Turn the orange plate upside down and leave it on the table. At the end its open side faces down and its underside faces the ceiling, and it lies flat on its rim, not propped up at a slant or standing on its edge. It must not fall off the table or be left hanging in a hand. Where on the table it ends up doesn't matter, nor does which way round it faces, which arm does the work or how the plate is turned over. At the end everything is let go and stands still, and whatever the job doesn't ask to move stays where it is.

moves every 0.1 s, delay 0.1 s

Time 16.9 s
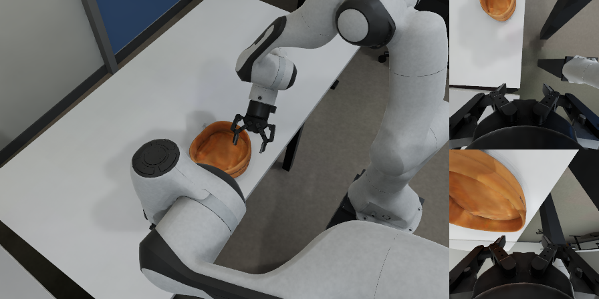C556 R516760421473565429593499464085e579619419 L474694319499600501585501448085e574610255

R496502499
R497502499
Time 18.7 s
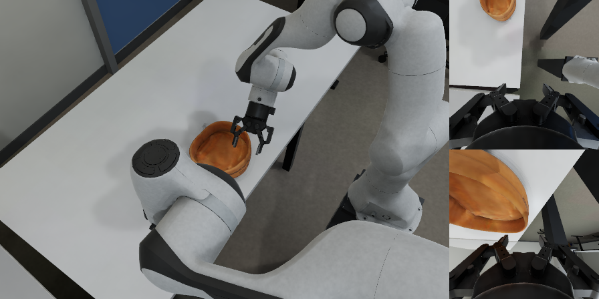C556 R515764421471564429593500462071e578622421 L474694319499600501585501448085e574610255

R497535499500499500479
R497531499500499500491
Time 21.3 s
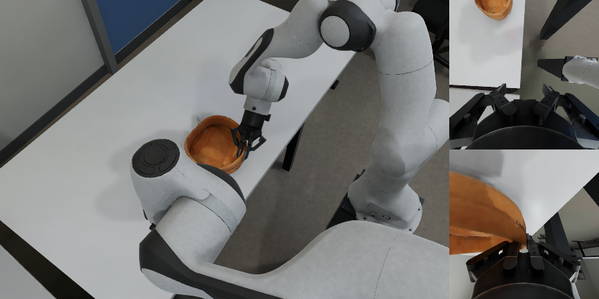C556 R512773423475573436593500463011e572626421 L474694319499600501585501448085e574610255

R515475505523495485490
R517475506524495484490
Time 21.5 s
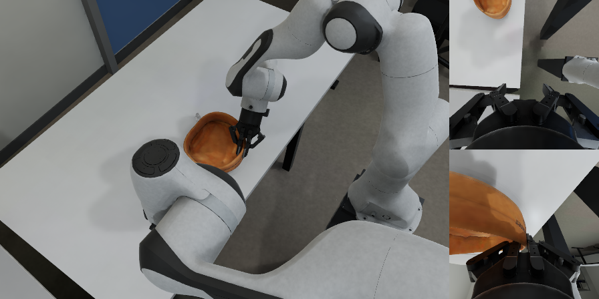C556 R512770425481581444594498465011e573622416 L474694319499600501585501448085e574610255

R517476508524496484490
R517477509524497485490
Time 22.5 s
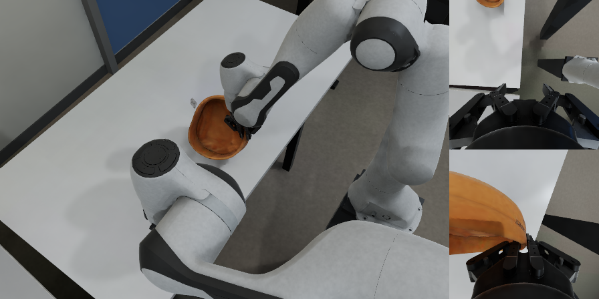C556 R516758435517598501594484469011e577611395 L474694319499600501585501448085e574610255

R516487517523498486490
R514487519524498486490
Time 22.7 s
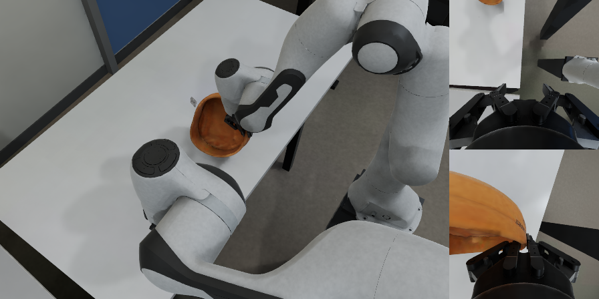C556 R518757437523596512593482468011e576611393 L474694319499600501585501448085e574610255

R512488521524498486490
R509490523525497486490
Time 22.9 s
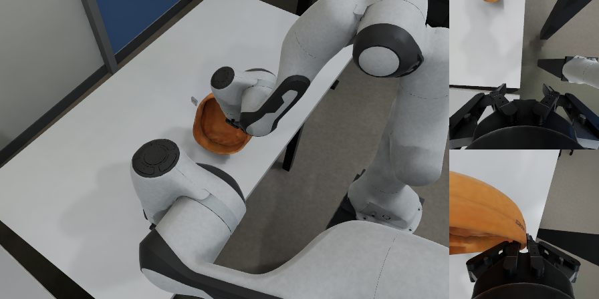C556 R520755438529593523592479467011e576611391 L474694319499600501585501448085e574610255

R508493524525497485490
R507497526526497485490
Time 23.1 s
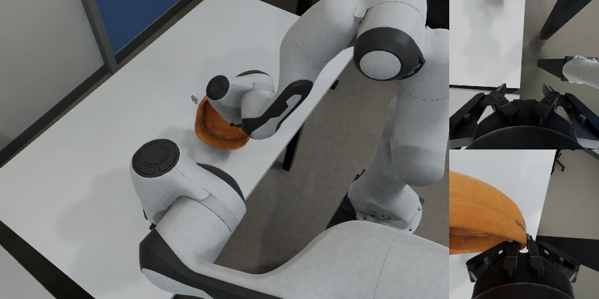C556 R521753440534588534591477467011e574611390 L474694319499600501585501448085e574610255

R506499527526497485490
R505500528527497485490
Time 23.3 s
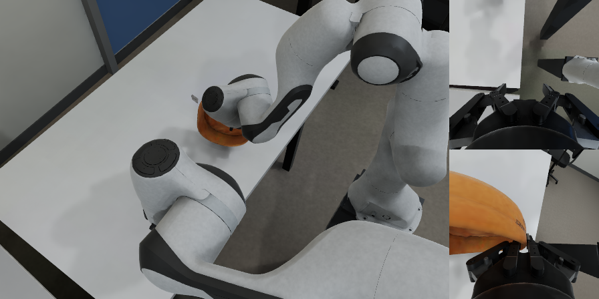C556 R522752443540581544590474465011e572613388 L474694319499600501585501448085e574610255

R504500528527497485490
R503499528527497485490
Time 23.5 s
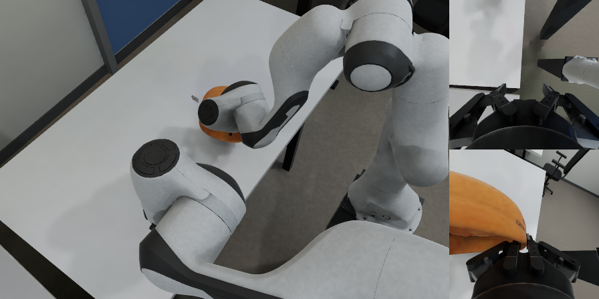C556 R523752445545572553589472463011e567615386 L474694319499600501585501448085e574610255

R501498527528496486490
R501498527528496486490
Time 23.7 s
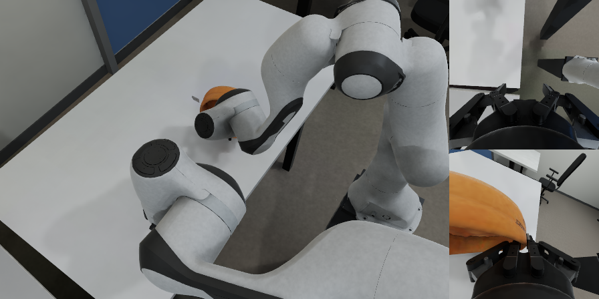C556 R524752448549562561587470461011e563618384 L474694319499600501585501448085e574610255

R500499526528496486490
R500501525528496486490
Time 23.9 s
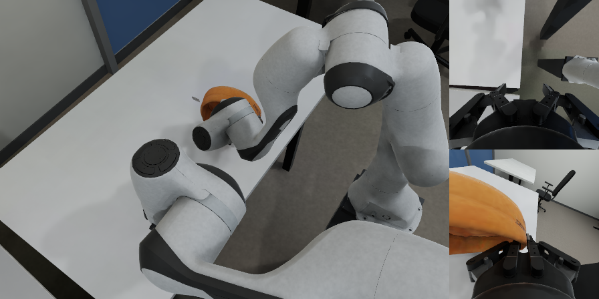C556 R525752450551551569586469459011e558622382 L474694319499600501585501448085e574610255

R499503525528495486490
R498505524529495486490
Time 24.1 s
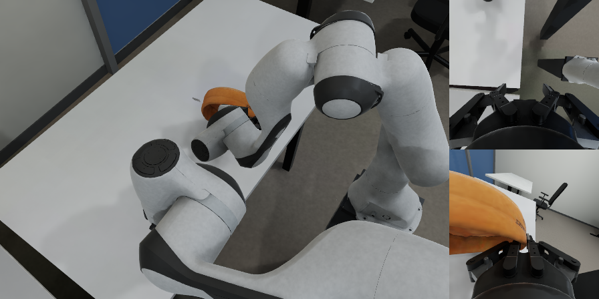C556 R526752452554540575584468457011e553627379 L474694319499600501585501448085e574610255

R498506523529494485490
R497507522528494486490
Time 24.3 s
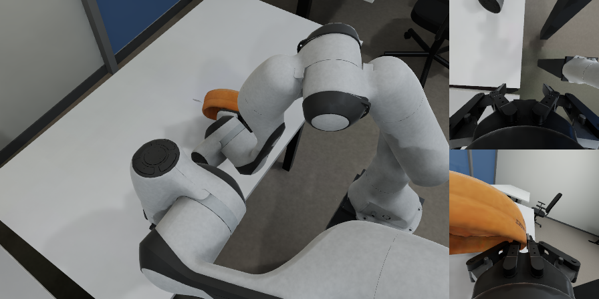C556 R527753454555527579582467454011e548634377 L474694319499600501585501448085e574610255

R495505519522495489490
R494504517520495491490
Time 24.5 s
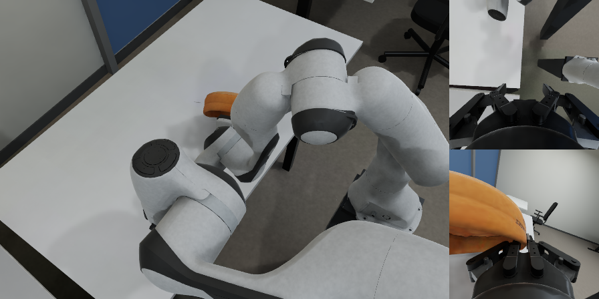C556 R527755455555515582581467452011e543640374 L474694319499600501585501448085e574610255

R494502516519495492490
R494500514517495493490
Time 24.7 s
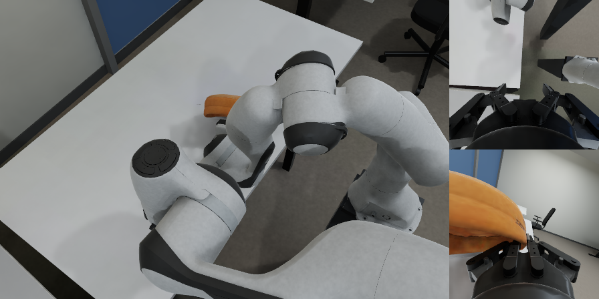C556 R527756456554507584580467450011e540646372 L474694319499600501585501448085e574610255

R495501513515495493490
R495503511514495494490
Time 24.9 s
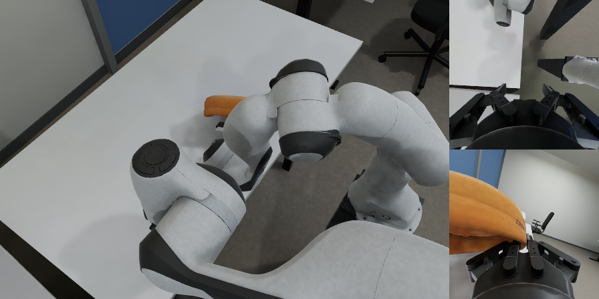C556 R527757457554501584580467449011e539650371 L474694319499600501585501448085e574610255

R495502510512496495490
R495500509510496496490
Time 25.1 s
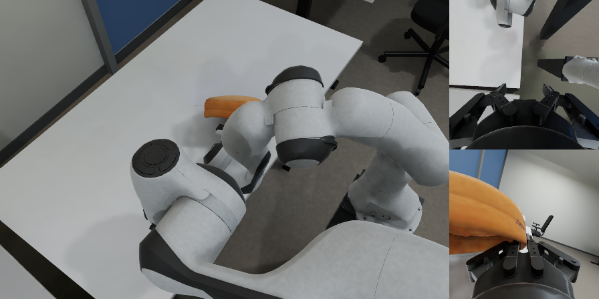C556 R527758458553496585579467449011e537654370 L474694319499600501585501448085e574610255

R495498508507497498490
R495496508506497499490
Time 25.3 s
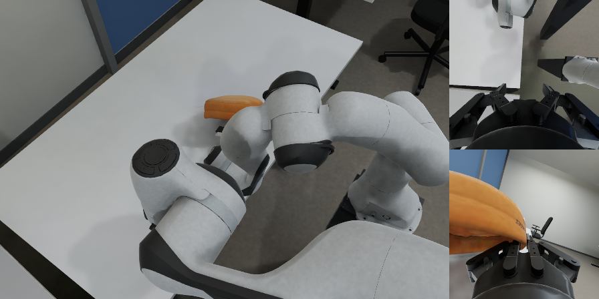C556 R527758458553494585579467448011e537656370 L474694319499600501585501448085e574610255

R496495507505497499490
R497494507505497499490
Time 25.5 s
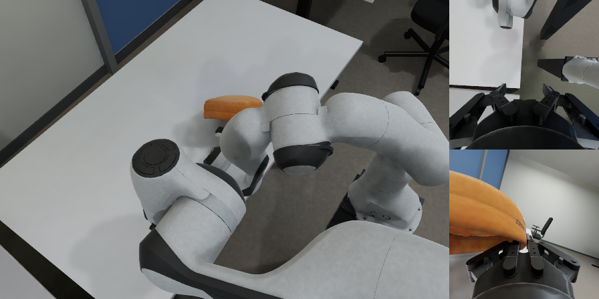C556 R526758458552493585579468448011e536656370 L474694319499600501585501448085e574610255

R498497506504498499490
R499500504503498499490
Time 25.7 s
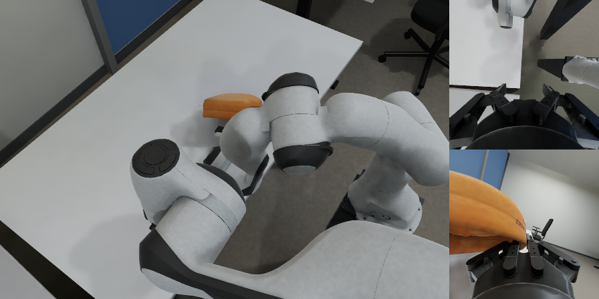C556 R526757459551491585580469449011e536656370 L474694319499600501585501448085e574610255

R500501502
R500502501
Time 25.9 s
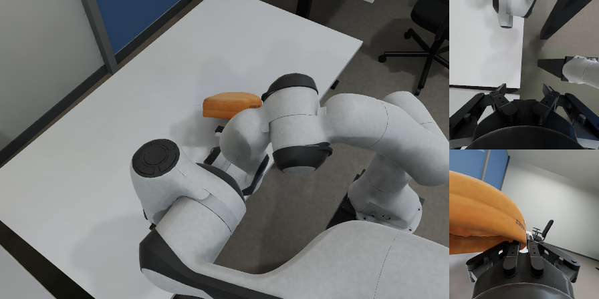C556 R526757460550489586580469449011e536657370 L474694319499600501585501448085e574610255

hold
hold
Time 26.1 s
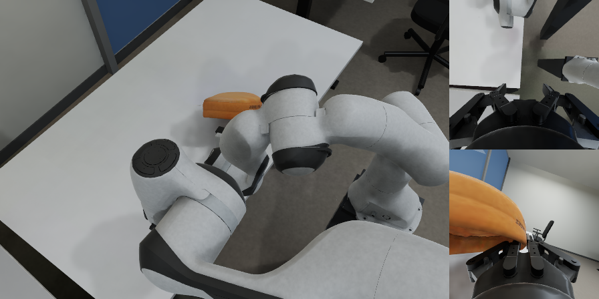C556 R526757460550489586580469449011e536658370 L474694319499600501585501448085e574610255

hold
hold
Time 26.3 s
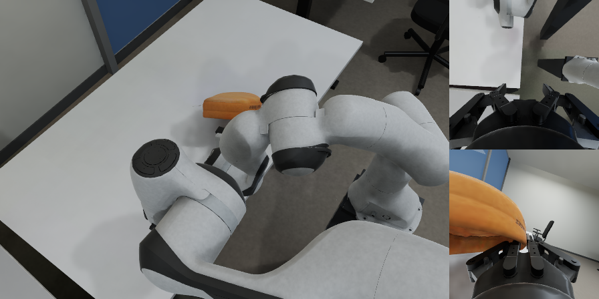C556 R526757460550489586580469449011e536658370 L474694319499600501585501448085e574610255

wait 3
R501504499499501500490
R501509499
R501514499
R501519499
R501519498498501501514
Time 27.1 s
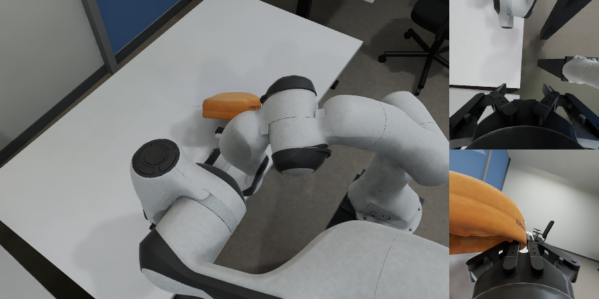C556 R526758460550489586580469449011e535659370 L474694319499600501585501448085e574610255

R501517498498501502514
R502517494496501505531
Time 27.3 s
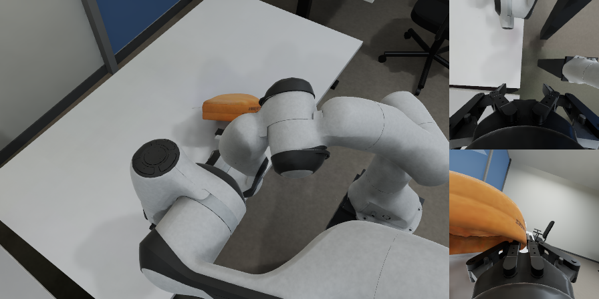C556 R525760460549488586581469450018e535660369 L474694319499600501585501448085e574610255

R502518490495500507524
R502522483492498511517
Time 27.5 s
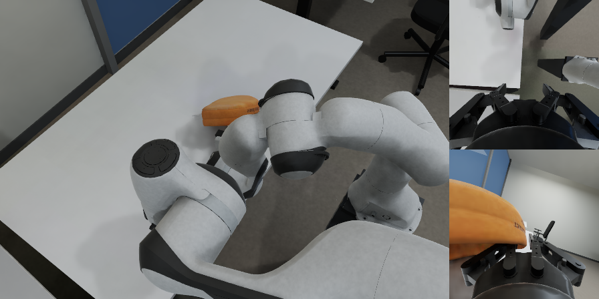C556 R525761459548489587582470451034e535661369 L474694319499600501585501448085e574610255

R503525476490497514508
R505527469487496517500
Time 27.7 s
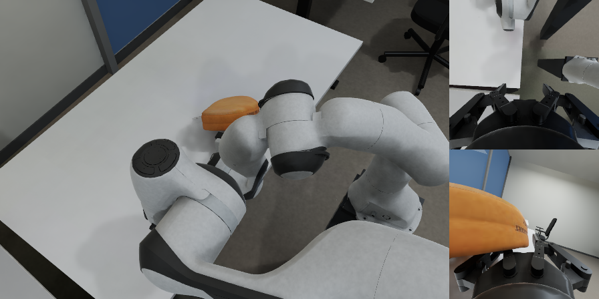C556 R524765457547494588584473453042e535660369 L474694319499600501585501448085e574610255

R508526464485496519500
R509524460484495520500
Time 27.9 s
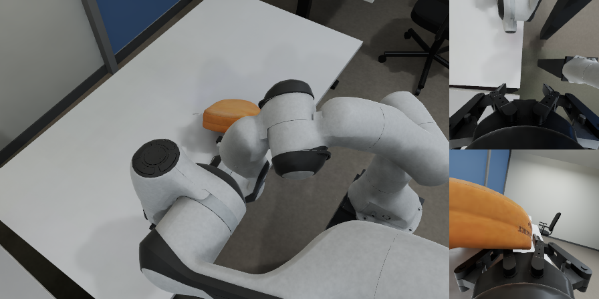C556 R523770453544503590588478457042e536659368 L474694319499600501585501448085e574610255

R509523458483495520500
R509522457482495520500
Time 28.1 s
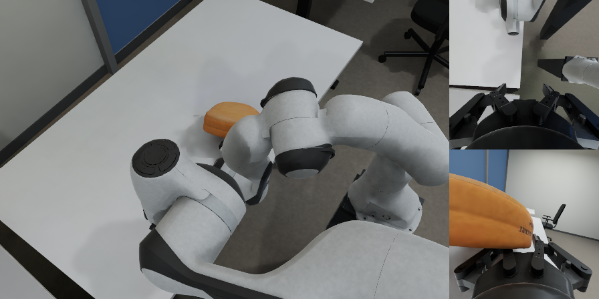C556 R524775448541513590591485461042e537655367 L474694319499600501585501448085e574610255

R508523458482495520500
R508521461483496518500
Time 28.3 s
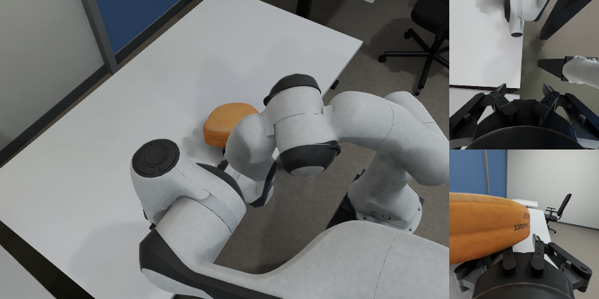C556 R523779442537524590593491465042e539652366 L474694319499600501585501448085e574610255

R508519463484497516500
R508513464485498512500
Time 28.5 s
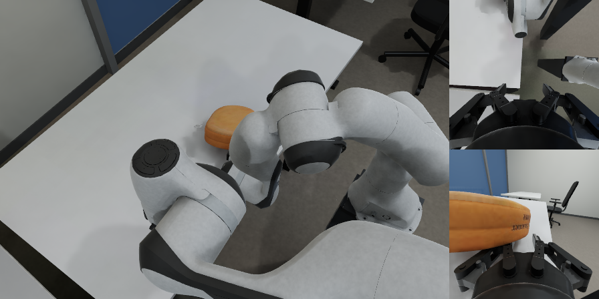C556 R524783437532533589594496467042e540649366 L474694319499600501585501448085e574610255

R507509464486499509500
R506503462488500506500
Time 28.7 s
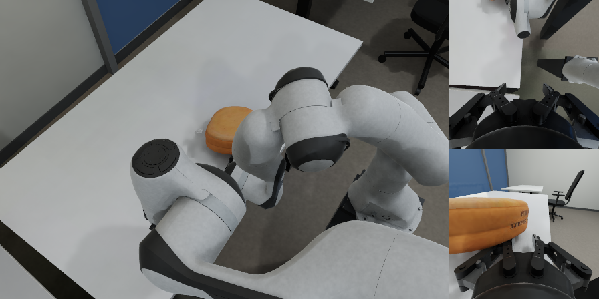C556 R524785433530539587595498468042e541647366 L474694319499600501585501448085e574610255

R505499461489500505500
R506497459489501505500
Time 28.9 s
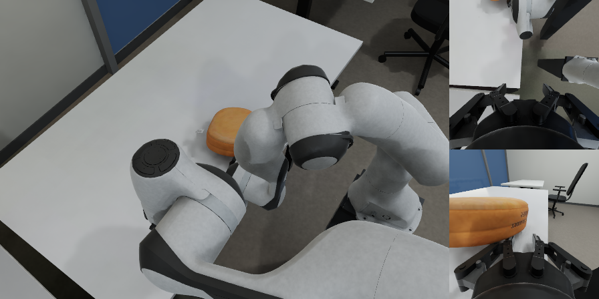C556 R524786428528543586595499469042e542645366 L474694319499600501585501448085e574610255

R507497458489502504500
R509495457490502504500
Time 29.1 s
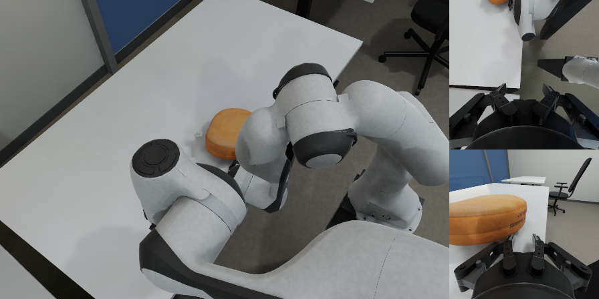C556 R523786423527547584595499470042e543643365 L474694319499600501585501448085e574610255

R510494456490503504500
R510488456489503504508
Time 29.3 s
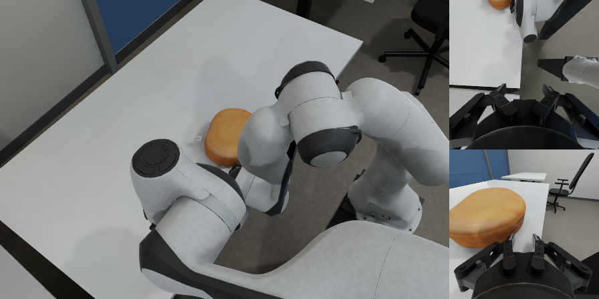C556 R523786418526550583596499470042e544641365 L474694319499600501585501448085e574610255

R510482456488503504508
R510469460487503504540
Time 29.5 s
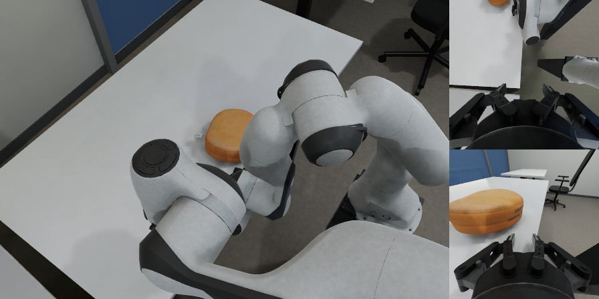C556 R523785413525553581595500470050e546638364 L474694319499600501585501448085e574610255

R510458464486503504535
R510450470485503504534
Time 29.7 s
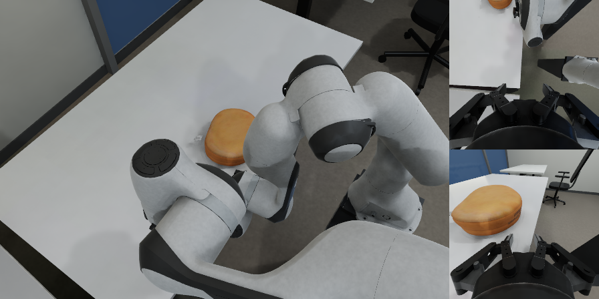C556 R523781408525557579595501470063e550634365 L474694319499600501585501448085e574610255

R511446475485502503522
R512452481486502503510
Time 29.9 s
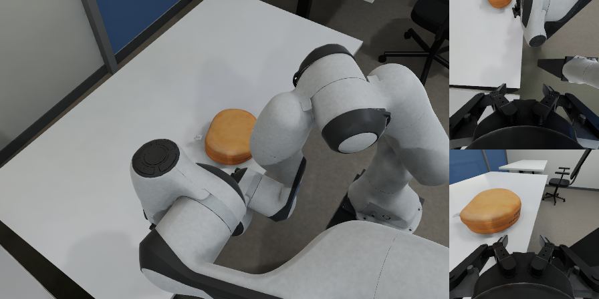C556 R522774405524561576595501469085e555627366 L474694319499600501585501448085e574610255

R513459486488502502500
R513475489490502501500
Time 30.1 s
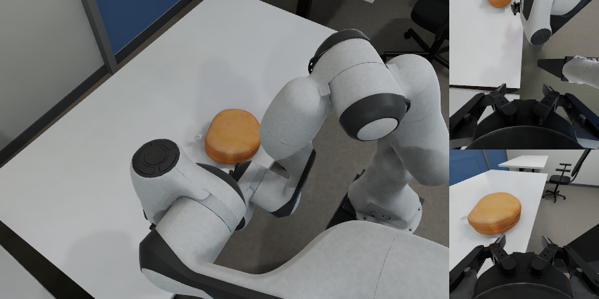C556 R522767403522564574595502469085e561621368 L474694319499600501585501448085e574610255

R513488492492502500500
R512497492493502499500
